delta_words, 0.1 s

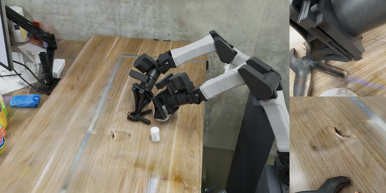R -26 874 1064, -49 58 -65, -80 1 60, 11. L 73 866 1037, -64 59 49, 61 0 79, 73. Camera 903, 0 60 80, 100 0 0

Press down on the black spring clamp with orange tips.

R right 0 L left 1 up 32 away 3 tipaway 2 tipleft 3 open 1
